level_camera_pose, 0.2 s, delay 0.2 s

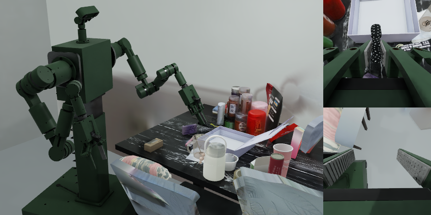R -267 753 1346, 29 95 -12, -36 0 -93, 85. L 234 752 1835, 47 82 -33, -65 7 -76, 18. Camera 854, 0 34 94, 100 0 0
R433688587529595488464500407085 L558688709547582467435507424018

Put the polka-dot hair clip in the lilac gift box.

L577689703548582468435508425012
